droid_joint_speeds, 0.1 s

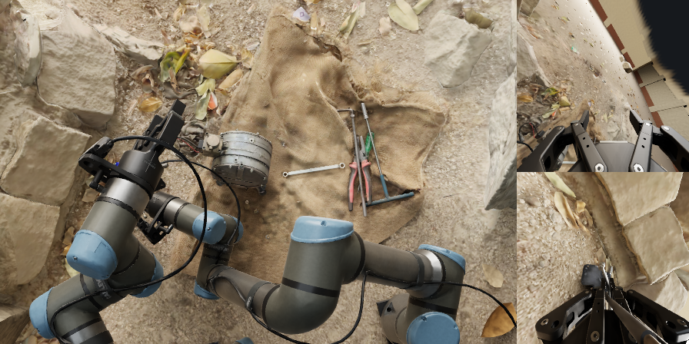R joints -28 -142 -94 27 82 -62, 537 357 71, 51 72 -47, 58 11 80, 11. L joints -75 -80 -106 -29 46 -33, 601 137 538, 77 -51 -39, 0 -61 79, 80. Camera 352 33 1439, 11 -3 -99, -25 -97 0

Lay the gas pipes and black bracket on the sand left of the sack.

[-0.01, -0.02, 0.02, 0.00, 0.00, 0.00, 1.00, 0.00, 0.00, 0.00, 0.00, 0.00, 0.00, 0.09]
